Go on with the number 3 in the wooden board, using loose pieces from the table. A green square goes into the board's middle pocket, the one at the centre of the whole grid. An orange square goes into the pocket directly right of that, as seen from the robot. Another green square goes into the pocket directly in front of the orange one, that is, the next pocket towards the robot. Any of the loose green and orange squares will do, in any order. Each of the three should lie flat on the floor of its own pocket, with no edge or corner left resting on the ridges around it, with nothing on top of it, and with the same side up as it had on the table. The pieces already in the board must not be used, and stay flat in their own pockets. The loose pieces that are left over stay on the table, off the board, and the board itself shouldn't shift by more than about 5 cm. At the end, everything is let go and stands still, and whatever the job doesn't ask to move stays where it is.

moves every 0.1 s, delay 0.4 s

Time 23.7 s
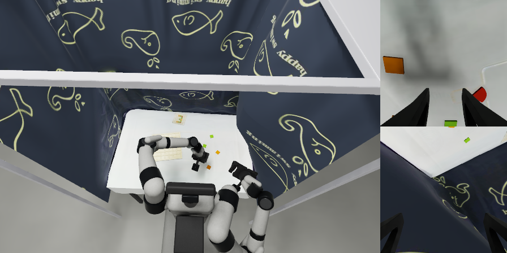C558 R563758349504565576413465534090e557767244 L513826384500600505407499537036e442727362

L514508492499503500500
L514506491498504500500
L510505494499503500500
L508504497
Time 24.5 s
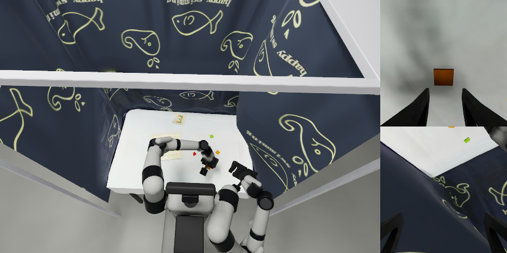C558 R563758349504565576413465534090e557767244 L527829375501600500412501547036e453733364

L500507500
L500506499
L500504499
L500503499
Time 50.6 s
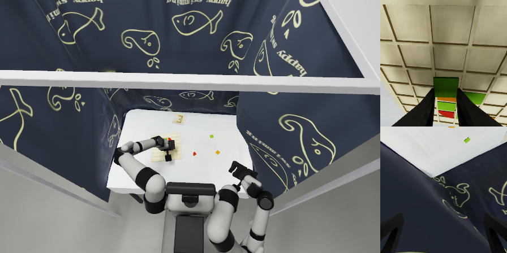C558 R563758349504565576413465534090e557767244 L457833412509596528401512491024e416724348

L500501494
L500501495
L500501496
L499501496
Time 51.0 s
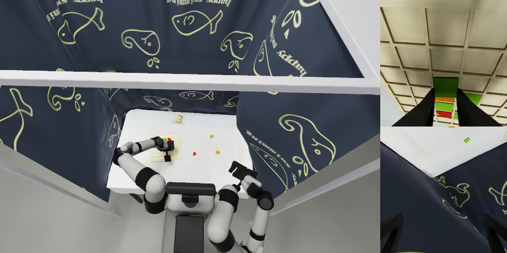C558 R563758349504565576413465534090e557767244 L456833411509596528401512491024e415724348

L500500496
L500500497
L500500498
hold
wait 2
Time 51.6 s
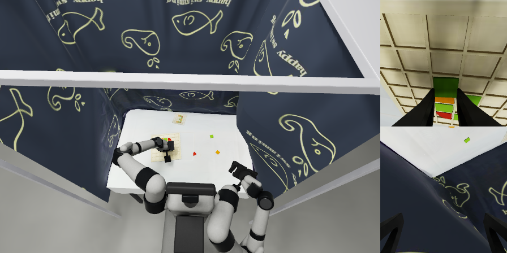C558 R563758349504565576413465534090e557767244 L456833410509596528401512491024e415724347

hold
L499500500500500500514
L499499500500500500508
L500498500
L501496501
L501491501501500500505
L500487501501500500505
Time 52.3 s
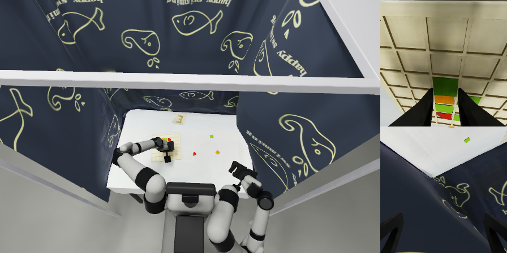C558 R563758349504565576413465534090e557767244 L456833409509596527401512491033e415723347

L500481494498500503500
L501476487495499506500
L504473483494499507500
L504472485494499507500
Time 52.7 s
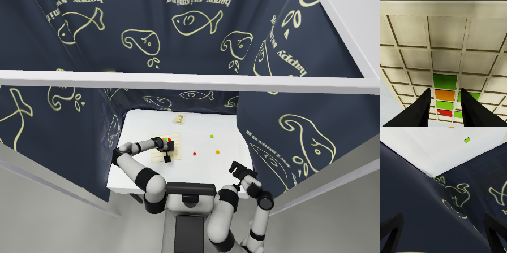C558 R563758349504565576413465534090e557767244 L456831409509596528401512491034e414722346

L501483491496500504500
L501493498
L499500500
hold
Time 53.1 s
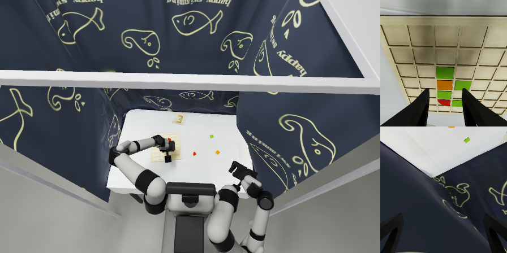C558 R563758349504565576413465534090e557767244 L457821403498598521401501489036e413715344

hold
hold
hold
hold
